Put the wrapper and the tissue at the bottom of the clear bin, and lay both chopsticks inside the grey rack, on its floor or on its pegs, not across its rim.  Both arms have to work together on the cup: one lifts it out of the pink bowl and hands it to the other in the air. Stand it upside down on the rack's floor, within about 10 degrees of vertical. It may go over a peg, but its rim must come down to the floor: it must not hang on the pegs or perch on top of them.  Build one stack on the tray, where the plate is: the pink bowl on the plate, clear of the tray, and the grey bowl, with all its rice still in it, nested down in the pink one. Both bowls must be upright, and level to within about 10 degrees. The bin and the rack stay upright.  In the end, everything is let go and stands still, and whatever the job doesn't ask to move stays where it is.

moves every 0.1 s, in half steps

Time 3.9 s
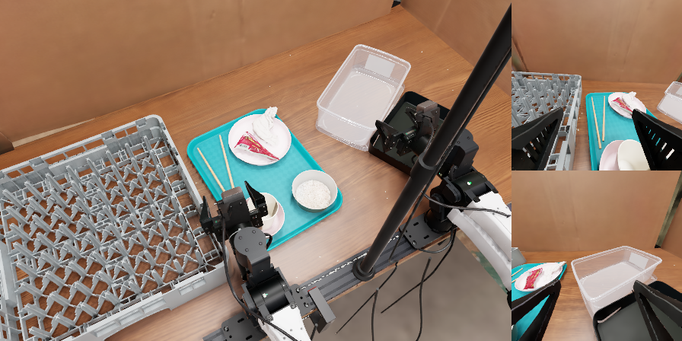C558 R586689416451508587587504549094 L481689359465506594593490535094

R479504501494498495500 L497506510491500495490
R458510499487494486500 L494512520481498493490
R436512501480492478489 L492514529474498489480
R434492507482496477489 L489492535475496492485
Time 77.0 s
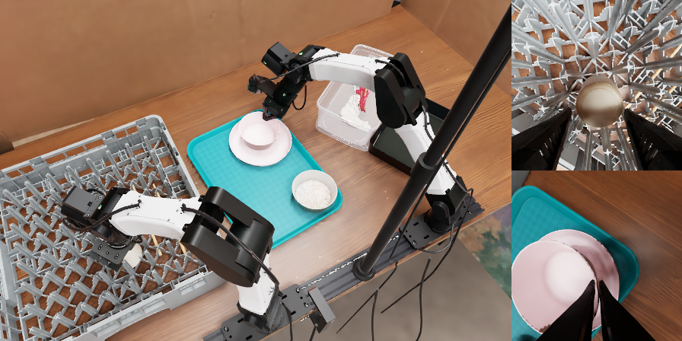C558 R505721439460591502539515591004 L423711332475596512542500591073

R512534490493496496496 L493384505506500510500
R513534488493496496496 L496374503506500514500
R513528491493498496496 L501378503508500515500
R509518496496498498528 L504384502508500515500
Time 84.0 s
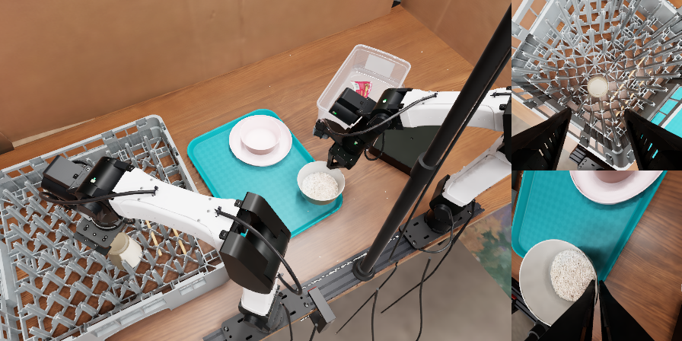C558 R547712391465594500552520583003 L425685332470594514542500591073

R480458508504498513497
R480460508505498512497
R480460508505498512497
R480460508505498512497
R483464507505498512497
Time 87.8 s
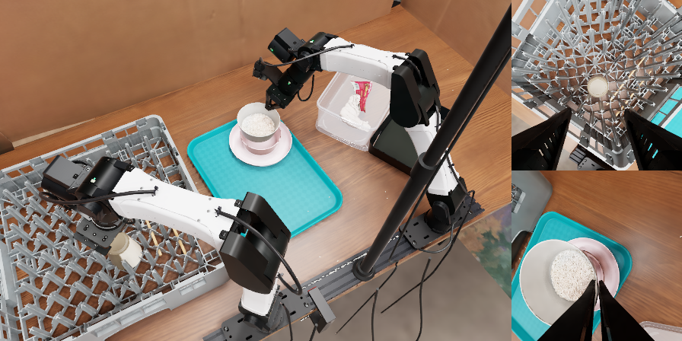C558 R507709438455589505548520585003 L425685332470594514542500591073

R515598492490502488497
R517586489488502487497
R517572489488502487497
R516560490491502491497
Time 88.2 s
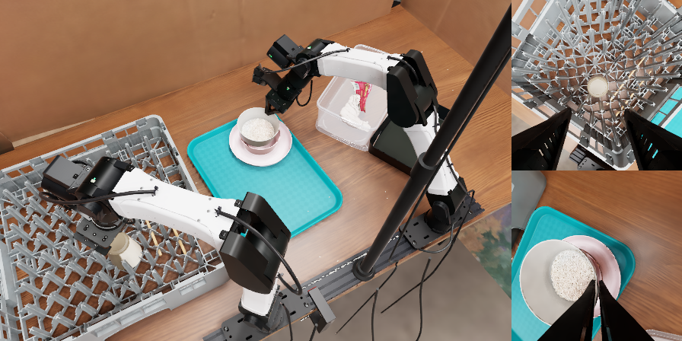C558 R507713438456590504548520585003 L425685332470594514542500591073

R516556490491502491497
R516556490491502491497
R516554490491502491497
R513546491491502491519
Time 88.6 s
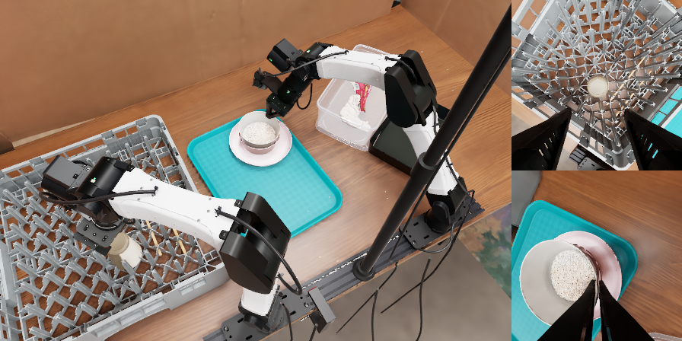C558 R508717437458591502549521585006 L425685332470594514542500591073

R509532496494502495519
R504488500497500496515
R504456502
R499414506502500501510
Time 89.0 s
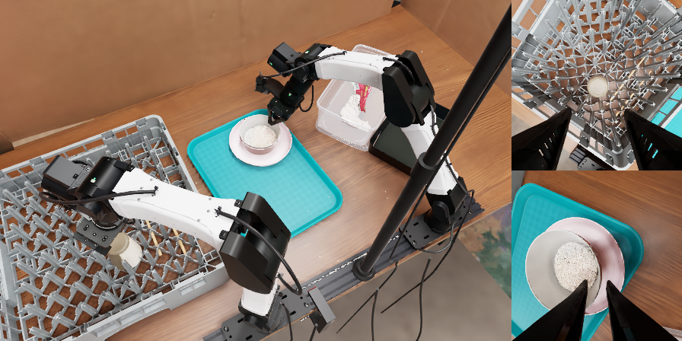C558 R510718435463593498550522584025 L425685332470594514542500591073

R489376517508500506509
R490374515509500509512
R492384516509500509508
R495422511508500506500
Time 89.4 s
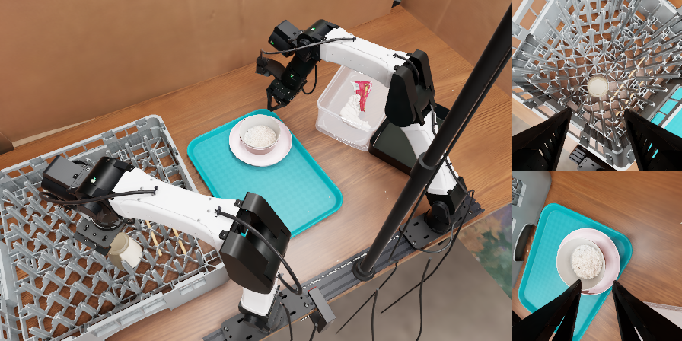C558 R510702436462592498550522583039 L425685332470594514542500591073

R492452512508500506500
R495478506505500503500
R497482505
R497482505
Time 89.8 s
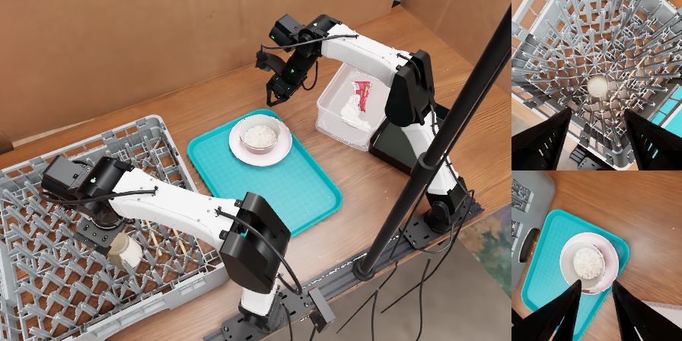C558 R510700436461592499550522584039 L425685332470594514542500591073

R497482505
R495484504
R498488504
R501494503
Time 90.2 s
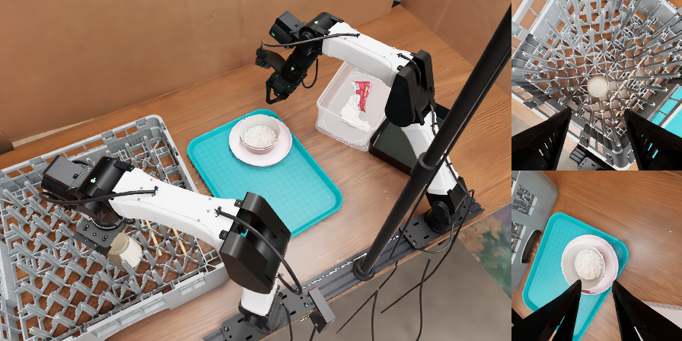C558 R509698437459591500550522584039 L425685332470594514542500591073

hold
hold
hold
hold
hold
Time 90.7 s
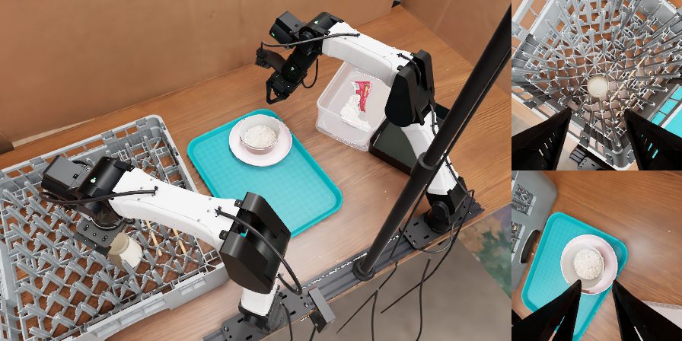C558 R510698437460592501550521584039 L425685332470594514542500591073

hold
hold
hold
hold
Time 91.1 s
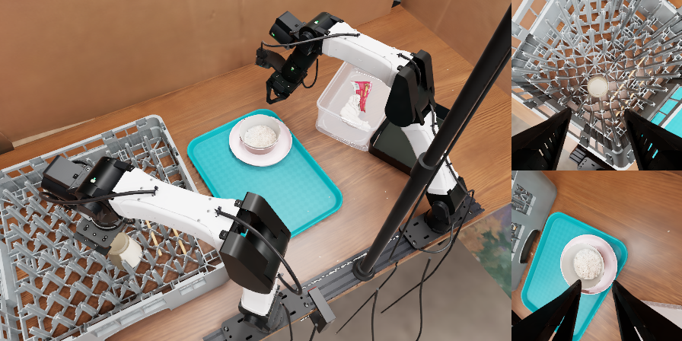C558 R510698437460592501550521584039 L425685332470594514542500591073

hold
hold
hold
hold
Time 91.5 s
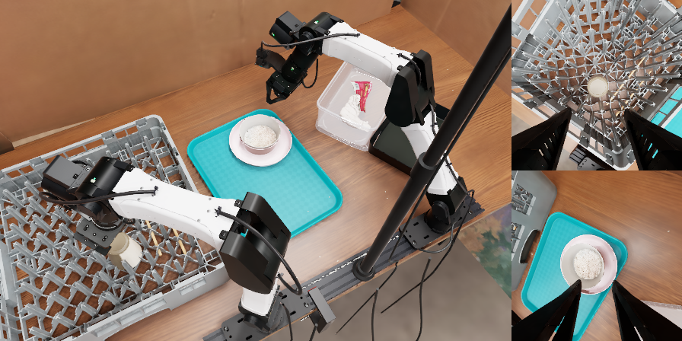C558 R510698437460592501550521584039 L425685332470594514542500591073

done
